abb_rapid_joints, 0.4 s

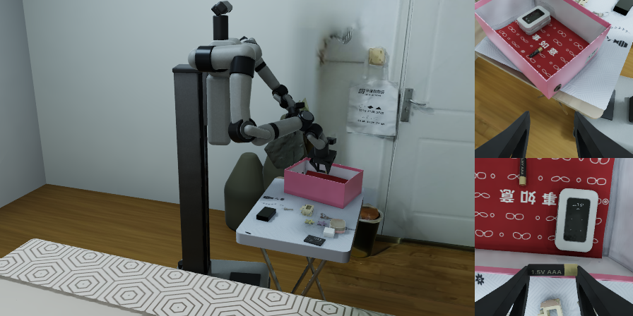R joints -2 25 -37 -116 -38 63 -61, 455 -42 142, 13 33 -94, 91 -42 -2, 41. L joints 9 96 -26 -108 35 -28 -42, 359 283 207, 22 -75 -62, -96 -28 -1, 39. Torso joints 706. Base. Camera 301 -1828 837, -11 93 -34, 99 11 0
T_ROB_R: MoveAbsJ [-2.3,25.5,-36.9,-115.6,-37.5,62.9,-61.0], vmax, fine, tool0;
T_ROB_R: g_MoveTo 41.5;
T_ROB_L: MoveAbsJ [8.6,95.7,-25.9,-108.5,35.3,-27.6,-41.8], vmax, fine, tool0;
T_ROB_L: g_MoveTo 39.0;
Set_torso [705.6];
Set_base [0.0,0.0,0.0];

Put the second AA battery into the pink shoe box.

T_ROB_R: MoveAbsJ [-6.6,15.4,-39.4,-105.3,-37.7,64.8,-57.6], vmax, fine, tool0;
T_ROB_R: g_MoveTo 30.8;
T_ROB_L: g_MoveTo 40.4;
